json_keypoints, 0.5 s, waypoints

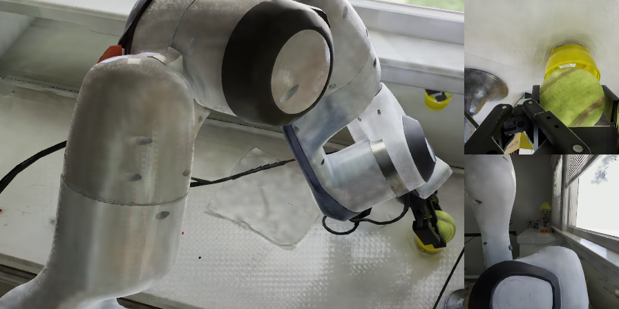R 389 -485 52, -13 -56 -82, 98 -17 -4, 64. Camera -192 -139 873, 67 4 -74, 6 -100 0
{"arm": {"points": [404.7, -418.0, 150.3, 348.3, -477.8, 53.4, 430.6, -491.8, 50.2]}}

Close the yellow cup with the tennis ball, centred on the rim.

{"arm": {"points": [405.0, -419.9, 148.7, 371.2, -481.8, 49.2, 414.7, -489.0, 48.7]}}
